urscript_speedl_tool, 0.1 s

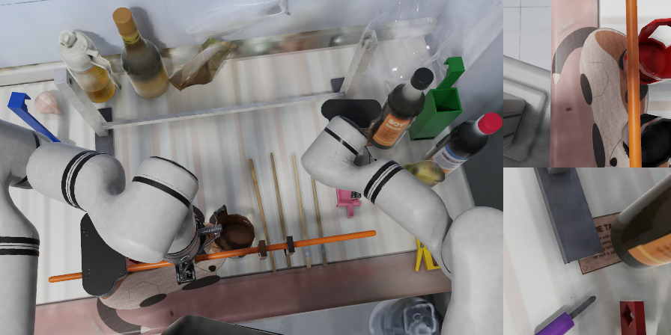R 239 862 264, 38 91 15, 92 -35 -16, 26. L -101 715 84, -5 100 -4, -15 3 99, 10. Camera 892, 0 95 31, 100 0 0

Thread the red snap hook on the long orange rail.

speedl(in_tool([0.004, -0.001, 0.007, 0.00, 0.00, 0.00]), a=5) # right
rq_move(165) # right
speedl(in_tool([0.000, 0.000, 0.000, 0.00, 0.00, 0.00]), a=5) # left
rq_move(255) # left
